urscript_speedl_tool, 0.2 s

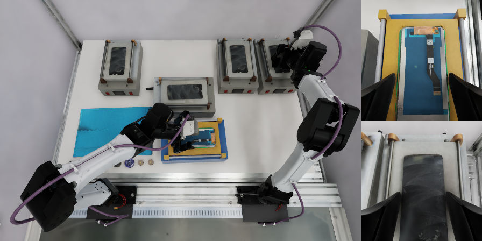R 452 723 566, -5 42 90, 100 -2 6, 68. L 41 711 190, 88 46 4, 4 1 -100, 78. Camera 844, 0 94 34, 100 0 0

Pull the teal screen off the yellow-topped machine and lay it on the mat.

speedl(in_tool([0.002, 0.001, 0.000, 0.00, 0.00, 0.00]), a=5) # right
rq_move(68) # right
speedl(in_tool([0.003, 0.002, 0.000, 0.00, 0.00, 0.00]), a=5) # left
rq_move(19) # left
